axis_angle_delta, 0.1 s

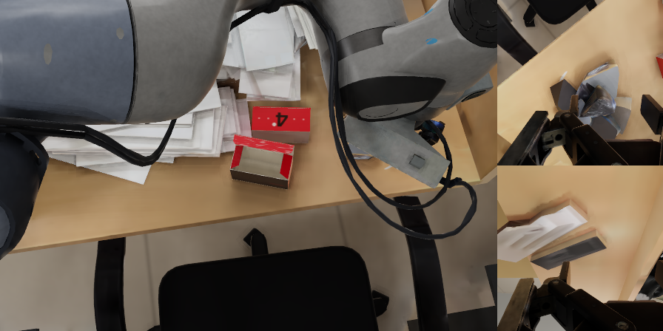R 353 -506 403, 51 -1 -86, -1 100 -2, 87. L 288 -208 86, 7 10 -99, 58 81 12, 67. Camera 6 -11 861, 32 0 -95, -13 -99 -5

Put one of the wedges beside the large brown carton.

right gripper: 8.8
left position: -0.7 0.8 -2.2; rotation: 0.01 -0.21 -0.98 6.3; gripper: 6.6
